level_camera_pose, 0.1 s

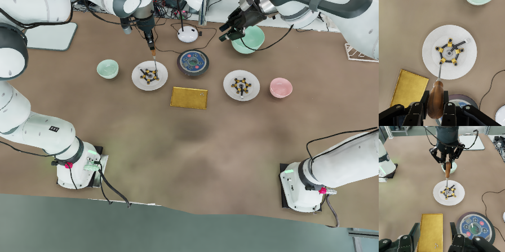R 138 626 672, -71 71 5, 7 0 100, 49. L -164 752 732, 4 100 1, -26 0 97, 24. Camera 1044, 1 92 40, 100 -1 0
R534656418429571505507500600049 L459688433504600501474500597024

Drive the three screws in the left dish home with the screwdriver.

R534656418429571505507500600048 L459688433504600502474499597000
